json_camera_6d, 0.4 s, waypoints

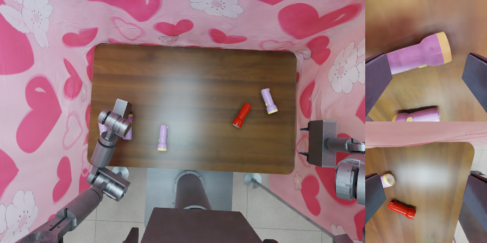R 473 77 860, 2 4 100, -5 100 -4, 82. L -255 -4 996, -1 4 100, 31 -95 4, 75. Camera 1068, 0 -5 -100
{"right": {"position": [0.473, 0.077, 0.860], "rotation": [0.998, 0.053, -0.022, -0.054, 0.998, -0.038], "gripper": 0.082}, "left": {"position": [-0.255, -0.004, 0.996], "rotation": [-0.952, -0.306, 0.001, 0.306, -0.951, 0.044], "gripper": 0.075}}

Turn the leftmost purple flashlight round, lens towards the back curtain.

{"right": {"position": [0.473, 0.077, 0.860], "rotation": [0.998, 0.051, -0.023, -0.052, 0.998, -0.038], "gripper": 0.082}, "left": {"position": [-0.268, 0.006, 0.998], "rotation": [-0.750, -0.661, 0.013, 0.661, -0.748, 0.053], "gripper": 0.075}}
